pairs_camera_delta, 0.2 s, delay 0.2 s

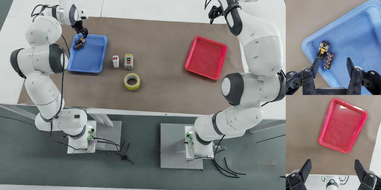R 423 -398 965, -1 38 93, 100 2 0, 88. L -441 -437 1260, -5 34 94, 82 55 -15, 62. Camera 1142, 2 -35 -94

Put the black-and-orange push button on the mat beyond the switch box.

R: grip=-1 | L: position x=-25 y=-14 z=+11 rotation rx=-0.6 ry=+3.9 rz=+4.4 grip=-1
